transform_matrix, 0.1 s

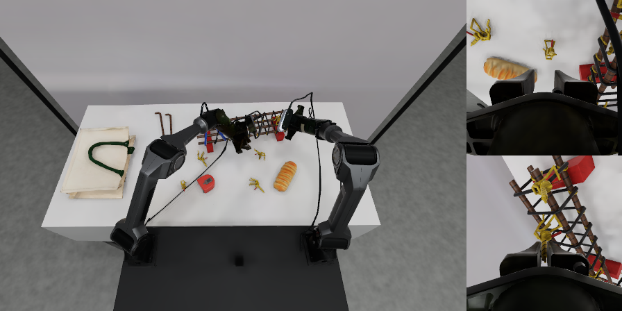R 496 -225 187, 67 44 -59, -74 37 -57, 6. L 403 -73 139, 2 -57 -82, 100 1 2, 26. Camera -161 3 1003, 51 -1 -86, -1 -100 1
right matrix: 0.034 -0.738 0.674 0.496 -0.820 0.366 0.441 -0.225 -0.572 -0.567 -0.592 0.187; gripper: 0.006
left matrix: -0.002 1.000 0.022 0.403 0.822 0.015 -0.570 -0.073 -0.570 0.017 -0.821 0.139; gripper: 0.026

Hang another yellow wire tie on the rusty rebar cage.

right matrix: 0.033 -0.737 0.675 0.496 -0.819 0.366 0.441 -0.225 -0.573 -0.568 -0.592 0.187; gripper: 0.001
left matrix: 0.214 0.975 0.064 0.412 0.830 -0.147 -0.538 -0.082 -0.515 0.168 -0.840 0.131; gripper: 0.025
